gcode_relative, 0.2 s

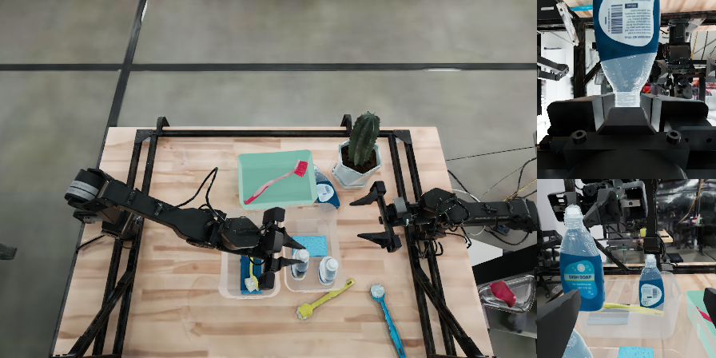R -23 -215 211, -11 99 3, 99 12 -4, 80. L -128 -57 261, -13 -92 -36, 99 -14 -1, 26. Camera -297 13 1043, 42 0 -91, 0 -100 0

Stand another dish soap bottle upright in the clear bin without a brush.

T1 G91 G1 X0.0 Y0.0 Z0.0 A0.0 B0.0 C0.0 S79.8
T2 G91 G1 X-1.6 Y-3.0 Z-0.9 A-0.1 B-0.3 C-0.6 S15.3
